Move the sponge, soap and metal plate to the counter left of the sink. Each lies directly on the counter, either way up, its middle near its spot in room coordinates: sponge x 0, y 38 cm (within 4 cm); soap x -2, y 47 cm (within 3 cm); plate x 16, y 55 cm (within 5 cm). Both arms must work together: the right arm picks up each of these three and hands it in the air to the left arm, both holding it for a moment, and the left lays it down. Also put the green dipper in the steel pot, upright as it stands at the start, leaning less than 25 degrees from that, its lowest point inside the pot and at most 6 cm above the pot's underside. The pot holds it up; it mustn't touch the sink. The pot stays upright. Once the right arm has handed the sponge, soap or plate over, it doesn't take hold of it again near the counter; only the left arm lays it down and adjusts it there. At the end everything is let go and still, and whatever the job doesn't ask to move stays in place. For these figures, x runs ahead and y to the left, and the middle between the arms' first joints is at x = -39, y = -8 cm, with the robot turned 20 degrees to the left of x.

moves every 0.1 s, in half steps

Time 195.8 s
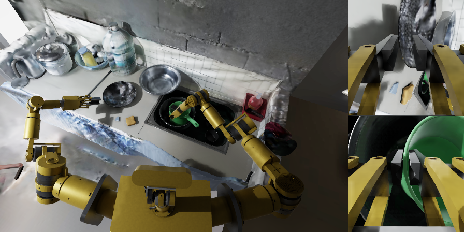C557 R496799440472590533564492576008e572721362 L372777456567555550544417533021e323739344

hold
hold
R500506500
R500512500
R500516498
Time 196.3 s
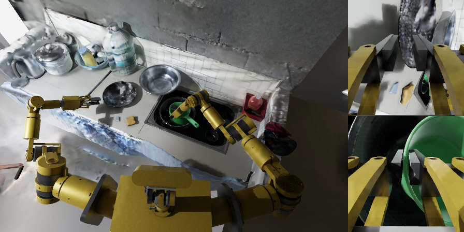C557 R496800440472590533564492576008e572721362 L372777456567555550544417533021e323739344

R500516498
R500510498500500500514
R500504498500500500513
R502502500500500500511
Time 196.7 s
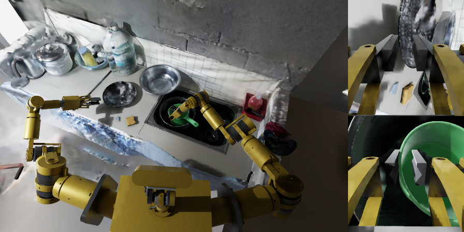C557 R496801440471590534564492576018e572722362 L372777456567555550544417533021e323739344

hold
hold
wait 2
R504490496
R508478492
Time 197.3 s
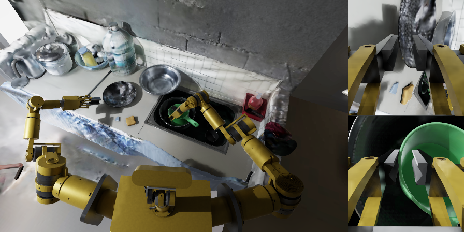C557 R496799439471590534564491577019e573722362 L372777456567555550544417533021e323739344

R510474493
R510476493
R510476493
R510476493
